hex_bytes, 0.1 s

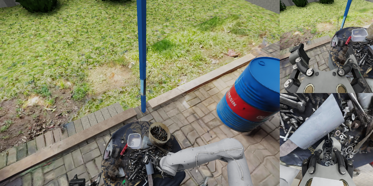R 113 1101 217, -26 95 17, 43 -5 90, 11. L -286 922 136, -10 28 96, 99 0 10, 121. Camera 1115, 0 79 61, 100 0 0

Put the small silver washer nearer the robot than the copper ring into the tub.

8117F37FB8048097F8FFC800800800800800800000
